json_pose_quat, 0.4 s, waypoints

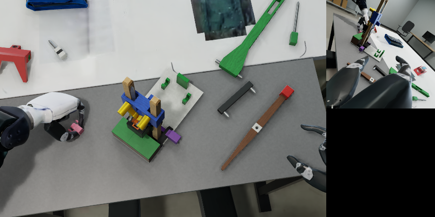R 320 -249 177, 52 84 -16, 77 -38 51, 57, tips 21 83 175, 23 157 190, 2 93 123, -16 98 125, -34 101 121. L 438 192 17, -37 -34 -86, 81 -57 -12, 13, tips 11 95 168, 13 131 178, 20 94 118, 37 92 111, 53 94 119. Camera 182 26 1018, 27 -3 -96, -11 -99 0
{"right": {"position": [0.320, -0.249, 0.177], "rotation": [0.151, -0.543, -0.534, -0.630], "gripper": 0.057, "thumb": [0.021, 0.083, 0.175], "index": [0.023, 0.157, 0.190], "middle": [0.002, 0.093, 0.123], "ring": [-0.016, 0.098, 0.125], "little": [-0.034, 0.101, 0.121]}, "left": {"position": [0.438, 0.192, 0.017], "rotation": [0.066, 0.850, 0.458, -0.253], "gripper": 0.013, "thumb": [0.011, 0.095, 0.168], "index": [0.013, 0.131, 0.178], "middle": [0.020, 0.094, 0.118], "ring": [0.037, 0.092, 0.111], "little": [0.053, 0.094, 0.119]}}

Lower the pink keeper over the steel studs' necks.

{"right": {"position": [0.320, -0.249, 0.176], "rotation": [0.151, -0.544, -0.533, -0.630], "gripper": 0.058, "thumb": [0.020, 0.083, 0.175]}, "left": {"position": [0.440, 0.173, 0.058], "rotation": [0.125, 0.848, 0.452, -0.248], "gripper": 0.000}}
